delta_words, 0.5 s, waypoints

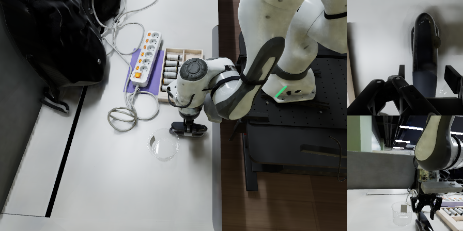R 51 812 374, 1 100 1, -7 1 -100, 59. Camera 875, 0 89 45, 100 1 0

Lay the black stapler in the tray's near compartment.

R left 8 down 27 near 2 tipnear 1 tipleft 1 close 1
